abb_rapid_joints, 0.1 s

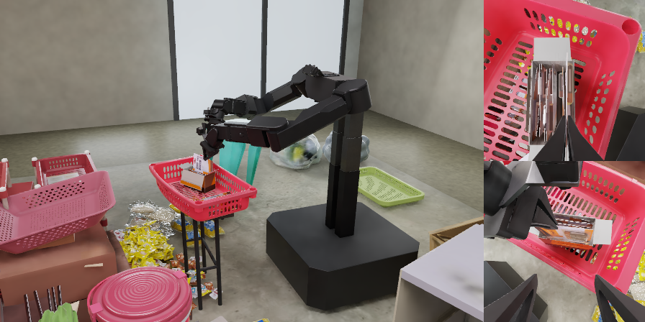R joints -46 45 43 -98 -66 2 67, 503 -191 200, 43 44 -79, 65 -75 -6, 62. L joints 71 -6 -86 64 72 -1 -52, 554 -106 135, 27 -45 -85, -86 -52 0, 2. Camera 1013 1695 797, -31 -89 -34, -94 33 0
T_ROB_R: MoveAbsJ [-46.1,44.9,43.1,-98.2,-66.0,2.5,67.4], vmax, fine, tool0;
T_ROB_R: g_MoveTo 62.4;
T_ROB_L: MoveAbsJ [71.1,-5.8,-85.7,63.9,71.7,-0.9,-51.9], vmax, fine, tool0;
T_ROB_L: g_MoveTo 1.9;

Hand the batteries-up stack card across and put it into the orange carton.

T_ROB_R: g_MoveTo 63.4;
T_ROB_L: MoveAbsJ [70.9,-4.5,-86.3,59.9,71.9,-2.6,-52.1], vmax, fine, tool0;
T_ROB_L: g_MoveTo 0.0;
